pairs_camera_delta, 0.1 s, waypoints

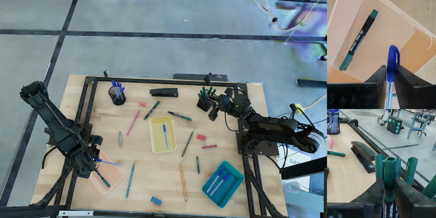R 241 -57 1033, -73 -45 51, 60 -79 17, 10. L -314 243 921, 18 48 86, 21 -87 44, 7. Camera 1039, 1 -42 -91

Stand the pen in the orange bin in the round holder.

R: position x=+0 y=+1 z=+1 rotation rx=-0.2 ry=-0.1 rz=-0.1 grip=+10 | L: position x=+4 y=-4 z=-10 rotation rx=-4.6 ry=-11.1 rz=-18.8 grip=-7
